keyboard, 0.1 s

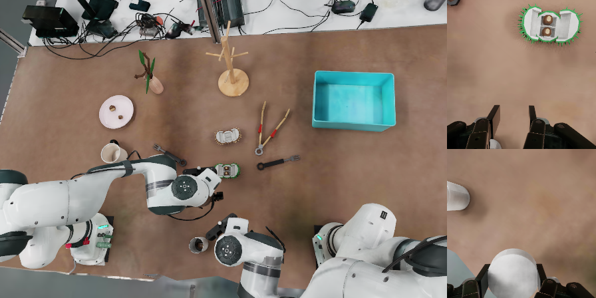R -88 1081 -56, -1 100 0, 79 1 61, 60. L -209 1094 115, 2 100 2, 100 -2 7, 39. Camera 1247, -13 95 28, 99 14 0

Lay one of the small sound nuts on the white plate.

R> a12 f1 x40 L> d5 f1 w12 x1
